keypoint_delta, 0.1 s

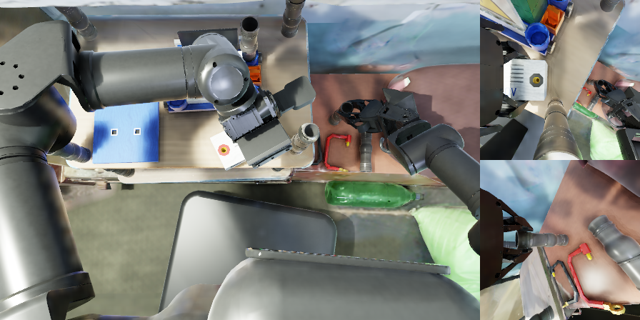R 334 927 305, -52 72 46, -67 -1 -75, 37. L 42 710 171, 15 99 8, 47 0 -88, 80. Camera 730, 0 99 16, 100 0 0

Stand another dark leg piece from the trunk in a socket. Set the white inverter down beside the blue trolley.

R500500500493500492507500508 L500500500496500510505500491
